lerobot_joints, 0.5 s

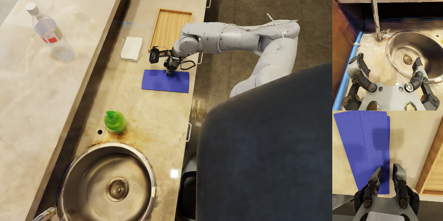R joints -146 -28 139 -102 -20 -10 54, 269 -566 24, 35 1 -94, 3 -100 0, 29. L joints 128 -67 -89 -135 71 6 -11, 347 231 131, 94 -17 -28, -17 -98 4, 121. Camera 213 -2 844, 4 -38 -92, -99 -12 0
{"right_j1.pos": -145.8, "right_j2.pos": -28.1, "right_j3.pos": 139.2, "right_j4.pos": -101.6, "right_j5.pos": -19.8, "right_j6.pos": -10.1, "right_j7.pos": 53.6, "right_grip.pos": 24, "left_j1.pos": 128.2, "left_j2.pos": -67.0, "left_j3.pos": -89.2, "left_j4.pos": -135.5, "left_j5.pos": 71.5, "left_j6.pos": 6.5, "left_j7.pos": -11.1, "left_grip.pos": 100}

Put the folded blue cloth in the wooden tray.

{"right_j1.pos": -145.6, "right_j2.pos": -27.5, "right_j3.pos": 137.2, "right_j4.pos": -100.6, "right_j5.pos": -20.0, "right_j6.pos": -9.7, "right_j7.pos": 51.9, "right_grip.pos": 25, "left_j1.pos": 128.2, "left_j2.pos": -67.0, "left_j3.pos": -89.2, "left_j4.pos": -135.5, "left_j5.pos": 71.5, "left_j6.pos": 6.5, "left_j7.pos": -11.1, "left_grip.pos": 100}
